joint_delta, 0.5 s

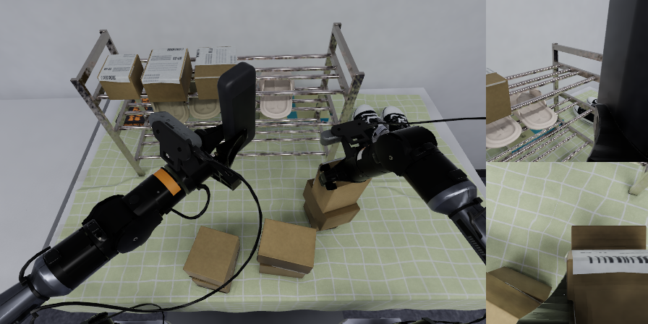R joints 16 81 -74 1 64 0, 322 -201 230, 34 11 -93, 29 -96 -1, 81. L joints -44 66 -58 0 -4 0, 293 33 416, 73 -68 -1, -68 -73 1, 24. Camera -5 7 749, 58 3 -82, 0 -100 -3

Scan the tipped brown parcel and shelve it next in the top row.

R508395575496374505480 L500500500500500500476
